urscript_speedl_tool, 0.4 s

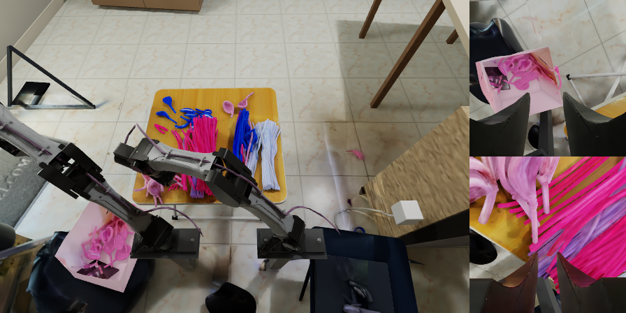R -228 827 392, 1 94 35, 55 -30 78, 20. L -646 666 419, -38 89 23, 50 -1 86, 35. Camera 914, -2 87 50, 100 2 0

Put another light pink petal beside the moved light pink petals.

speedl(in_tool([0.000, 0.003, 0.000, 0.00, -0.01, 0.00]), a=5) # right
rq_move(198) # right
speedl(in_tool([0.001, -0.007, 0.000, 0.01, 0.01, -0.01]), a=5) # left
rq_move(149) # left
